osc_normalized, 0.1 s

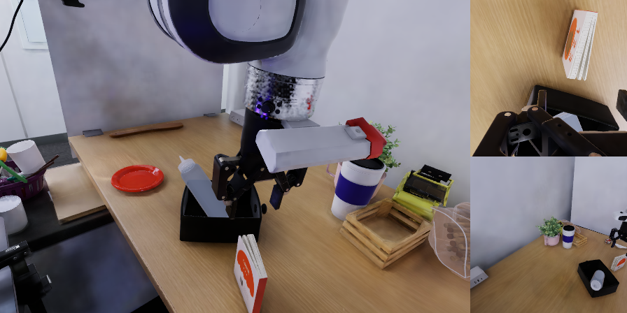R 494 -80 151, 2 8 -100, -94 33 0, 75. Camera 246 -275 399, 63 63 -45, 74 -67 9

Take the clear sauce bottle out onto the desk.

[0.056, 0.145, -0.006, 0.059, -0.011, 0.122, -0.72]
